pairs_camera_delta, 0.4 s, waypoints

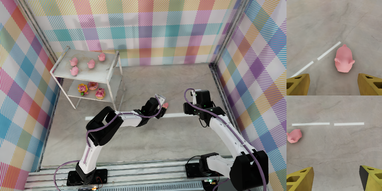R 274 62 957, -4 -8 100, 100 -6 4, 57. L 103 66 1067, 49 -23 84, 79 51 -33, 56. Camera 977, 0 -56 -83

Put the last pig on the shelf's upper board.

R: position x=+0 y=+0 z=+0 grip=+1 | L: position x=+15 y=+0 z=+0 rotation rx=+1.7 ry=+2.8 rz=+0.4 grip=+1
